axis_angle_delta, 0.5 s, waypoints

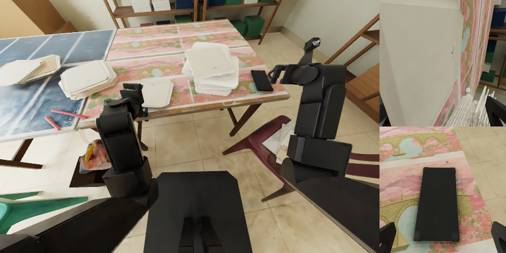R 635 -385 99, 82 -5 -56, -6 -100 0, 99. L 566 230 58, 88 -9 -46, 46 -4 89, 88. Base. Camera 218 24 405, 48 0 -88, -2 -100 -1

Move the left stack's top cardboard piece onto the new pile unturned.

right position: 0.0 0.0 0.0; rotation: -0.04 0.90 0.43 0.1; gripper: 10.0
left position: -4.4 0.1 0.4; rotation: 0.44 0.61 -0.65 1.2; gripper: 10.0
base: 0.0 0.0 0.0
